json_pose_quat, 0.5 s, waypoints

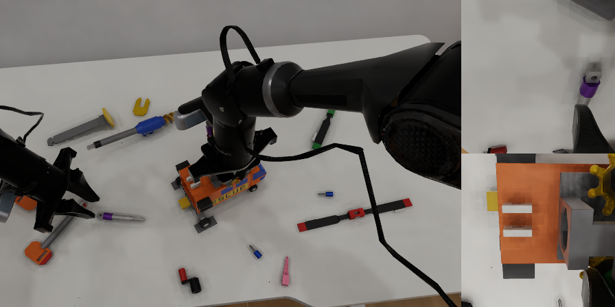R 337 -16 112, 1 1 -100, 40 -92 0, 19. L 336 239 55, -9 -46 -88, 98 -19 0, 25. Camera 19 24 718, 51 -6 -86, -11 -99 0
{"right": {"position": [0.337, -0.016, 0.112], "rotation": [0.002, -0.979, -0.204, -0.007], "gripper": 0.019}, "left": {"position": [0.336, 0.239, 0.055], "rotation": [0.151, 0.748, 0.618, -0.187], "gripper": 0.025}}

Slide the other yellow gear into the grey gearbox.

{"right": {"position": [0.343, -0.013, 0.114], "rotation": [0.000, -0.979, -0.203, -0.004], "gripper": 0.007}, "left": {"position": [0.336, 0.240, 0.056], "rotation": [0.152, 0.749, 0.617, -0.187], "gripper": 0.026}}
